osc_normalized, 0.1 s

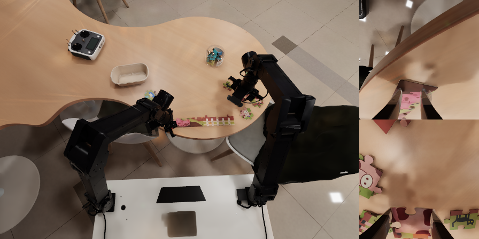R 437 -306 44, -1 0 -100, 71 70 -1, 46. L 327 22 15, 11 -33 -94, 95 33 0, 23. Camera 11 -4 805, 39 -1 -92, -4 -100 -1

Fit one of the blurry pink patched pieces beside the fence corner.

[-0.061, 0.084, -0.002, -0.003, 0.006, -0.102, 0.08, 0.000, 0.000, 0.000, 0.000, 0.000, 0.000, 0.49]
